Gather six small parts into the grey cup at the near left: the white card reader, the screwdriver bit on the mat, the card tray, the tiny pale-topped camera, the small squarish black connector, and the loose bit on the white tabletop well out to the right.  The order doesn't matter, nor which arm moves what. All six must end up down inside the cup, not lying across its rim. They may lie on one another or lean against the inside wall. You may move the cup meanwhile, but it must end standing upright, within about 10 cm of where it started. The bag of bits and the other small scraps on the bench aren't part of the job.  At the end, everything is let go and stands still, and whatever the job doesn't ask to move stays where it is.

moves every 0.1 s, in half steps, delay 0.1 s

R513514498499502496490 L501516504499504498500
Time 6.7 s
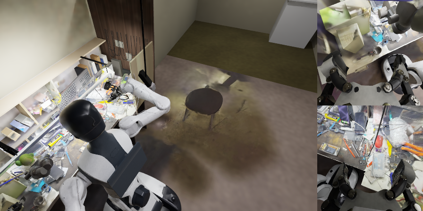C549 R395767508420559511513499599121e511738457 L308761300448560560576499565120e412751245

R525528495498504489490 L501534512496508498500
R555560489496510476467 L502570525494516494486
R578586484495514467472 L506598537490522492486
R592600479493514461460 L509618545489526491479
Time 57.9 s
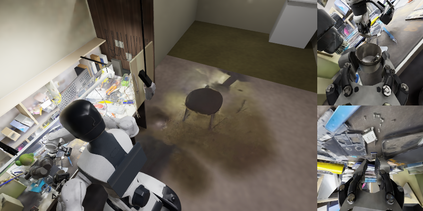C549 R296825396463593495508498400018e385771444 L328811361446509584574552542059e404773248

hold
hold
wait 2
R500500500500492500509
R502500499501486502509
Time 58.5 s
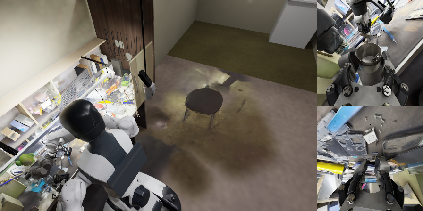C549 R296825396463593495509498400020e386771445 L328811361446509584574552542059e404773248

R503500498501474504506
R503500493499462506500
R505504497496458505500
R505502497496458505500
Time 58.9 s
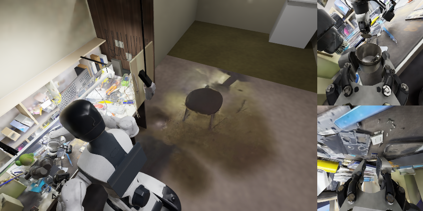C549 R297825395462592487531499405027e387771448 L328811361446509584574552542059e404773248

R505502497496458505500
R504500495496458505500e511520509
R502500496496470505500e509522503
R502502499497482502500
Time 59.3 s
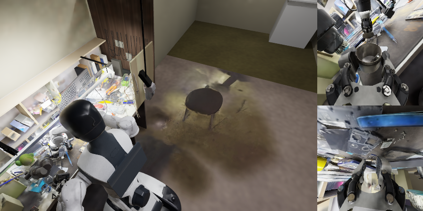C549 R298826394465590474558499419027e389773451 L328811361446509584574552542059e404773248

R500500500498492501500
hold
hold
hold
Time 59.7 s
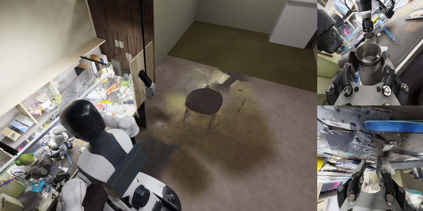C549 R299826394466589471563499422027e390774452 L328811361446509584574552542059e404773248

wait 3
R499504498501500497500
R498508497504500495500
R499508496506498494500
R501508494506498494500
R501510497504498495500
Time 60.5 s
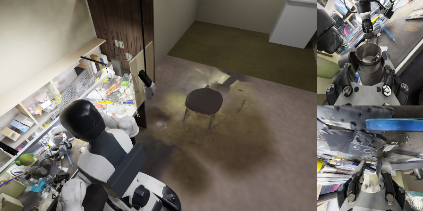C549 R298827394468591473562498422027e389774450 L328811361446509584574552542059e404773248

R501510494
R502508496
R502508496
R502508496502504499500
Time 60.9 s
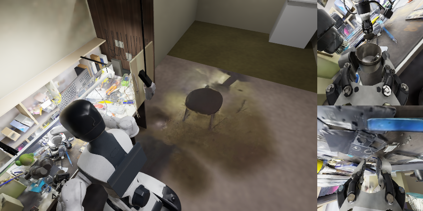C549 R298828394470592474562498422027e388773448 L328811361446509584574552542059e404773248

R502508499502510496500
R502508499502516496495
R499506498502518499495e501512490
R498508501502518499492
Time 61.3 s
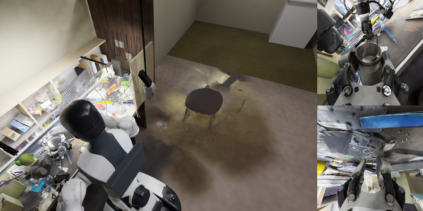C549 R298828394469592477555498416026e388773448 L328811361446509584574552542059e404773248

R498508501501518497494
R498506501501516497494
R498506504502516499500
R499506503502508499491
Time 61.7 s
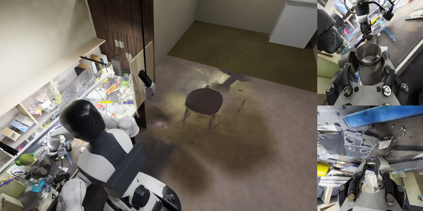C549 R297828394467592480544497410019e387774446 L328811361446509584574552542059e404773248

R501506502502502499492
R502506503502500499494
R502506503
R502506503
